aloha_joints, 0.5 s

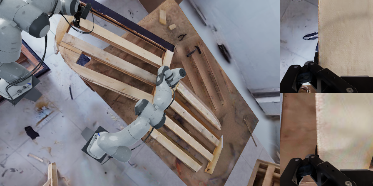R joints 1 46 -8 -77 9 131 -28, 778 -448 119, 15 1 -99, -32 95 -4, 79. L joints 8 28 -4 -114 -33 142 -76, 625 374 82, 11 -36 -93, -95 -31 1, 82. Camera -12 8 1405, 36 -26 -90, 55 -72 43
[0.146, 0.482, -0.075, -1.992, -0.576, 2.475, -1.335, 0.94, 0.018, 0.807, -0.145, -1.338, 0.165, 2.279, -0.480, 0.91]

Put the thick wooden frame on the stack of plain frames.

[0.157, 0.467, -0.080, -1.982, -0.588, 2.455, -1.324, 0.47, 0.029, 0.775, -0.156, -1.331, 0.146, 2.257, -0.465, 0.45]
